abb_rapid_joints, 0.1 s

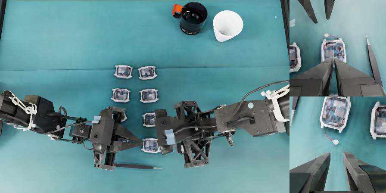R joints 8 9 38 1 18 0, -56 -81 34, -5 41 -91, 99 14 0, 12. L joints -9 24 47 0 -44 1, -64 13 33, -13 -89 -45, -99 15 -1, 0. Camera -161 -9 783, 28 1 -96, 0 -100 -1
T_ROB_R: MoveAbsJ [8.1,8.7,38.5,0.7,18.4,-0.5], vmax, fine, tool0;
T_ROB_R: g_MoveTo 11.9;
T_ROB_L: MoveAbsJ [-9.0,23.6,47.1,0.1,-44.3,0.6], vmax, fine, tool0;
T_ROB_L: g_MoveTo 0.0;

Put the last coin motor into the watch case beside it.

T_ROB_R: MoveAbsJ [8.3,8.8,37.7,0.6,18.1,-0.4], vmax, fine, tool0;
T_ROB_R: g_MoveTo 10.7;
T_ROB_L: MoveAbsJ [-8.7,23.3,46.8,0.9,-44.8,-0.3], vmax, fine, tool0;
